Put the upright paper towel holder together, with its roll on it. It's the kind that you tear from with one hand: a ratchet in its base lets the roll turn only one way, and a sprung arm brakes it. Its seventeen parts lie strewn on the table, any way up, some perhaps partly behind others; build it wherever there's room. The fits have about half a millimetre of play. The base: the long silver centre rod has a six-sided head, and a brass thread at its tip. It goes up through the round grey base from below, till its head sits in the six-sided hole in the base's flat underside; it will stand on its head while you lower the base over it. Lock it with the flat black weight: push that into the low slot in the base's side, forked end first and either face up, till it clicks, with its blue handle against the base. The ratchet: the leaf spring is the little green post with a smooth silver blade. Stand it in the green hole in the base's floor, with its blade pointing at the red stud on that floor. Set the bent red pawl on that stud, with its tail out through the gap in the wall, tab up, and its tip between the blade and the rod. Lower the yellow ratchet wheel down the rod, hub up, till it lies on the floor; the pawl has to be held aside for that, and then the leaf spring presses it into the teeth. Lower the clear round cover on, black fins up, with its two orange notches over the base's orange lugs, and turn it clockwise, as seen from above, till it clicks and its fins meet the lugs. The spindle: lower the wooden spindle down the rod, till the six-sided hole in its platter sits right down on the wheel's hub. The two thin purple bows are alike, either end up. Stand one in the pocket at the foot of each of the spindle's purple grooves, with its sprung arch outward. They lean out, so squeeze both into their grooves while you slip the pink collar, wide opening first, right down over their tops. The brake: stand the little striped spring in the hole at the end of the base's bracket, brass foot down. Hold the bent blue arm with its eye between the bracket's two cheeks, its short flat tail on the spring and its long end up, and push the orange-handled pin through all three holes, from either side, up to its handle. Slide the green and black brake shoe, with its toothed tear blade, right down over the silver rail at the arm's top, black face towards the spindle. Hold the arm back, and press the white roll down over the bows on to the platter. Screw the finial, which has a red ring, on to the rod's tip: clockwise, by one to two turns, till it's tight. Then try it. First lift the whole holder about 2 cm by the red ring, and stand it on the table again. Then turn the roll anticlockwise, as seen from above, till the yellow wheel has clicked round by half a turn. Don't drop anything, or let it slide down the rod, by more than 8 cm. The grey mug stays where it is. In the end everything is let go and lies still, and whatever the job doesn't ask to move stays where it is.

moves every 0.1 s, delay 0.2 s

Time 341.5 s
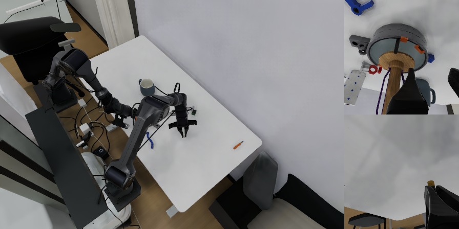C557 R509757386506593464600492496008 L439752420525587541407510536051

R452508524512554515493
R447512525508555517493
R446514526506555518493
R452512528503556517493
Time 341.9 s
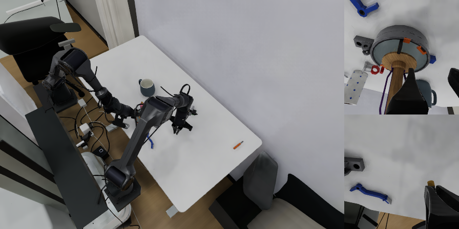C557 R495758391475595481579509440008 L440752419526588540407511536051

R457512528500556517493
R464510528497556517493
R470509528495556518493
R478508526493555518493
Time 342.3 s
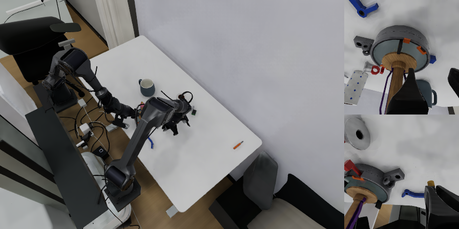C557 R480760399453588503528518406008 L440752419526588540407511536051

R483507525492555518493
R489506521492547515493
R494506518492540513493
R498505511495524507493
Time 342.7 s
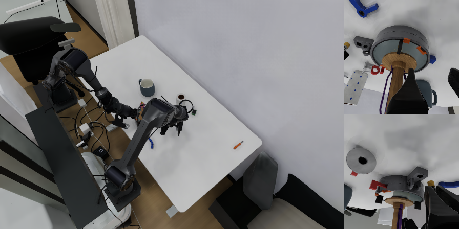C557 R473762406446580525468509406008 L440752419526588540407511536051

R500505506497513504493
R501505502499505501493
R501504501499503500493
R501504501
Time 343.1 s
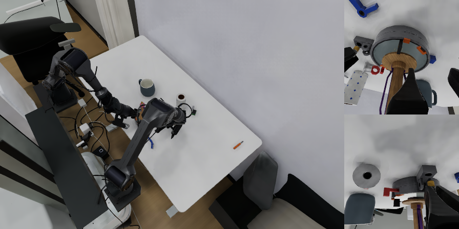C557 R472762408447578532451502413008 L440752419526588540407511536051

R501504501
R500504501
R500503500
hold
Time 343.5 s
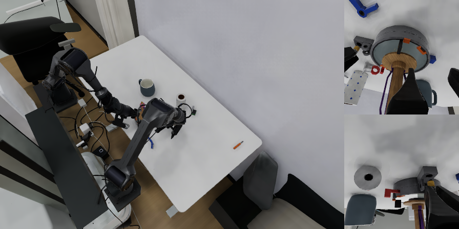C557 R473763409447578533449502414008 L440752419526588540407511536051

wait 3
R500501500
R500503500
R500504500
R500504500
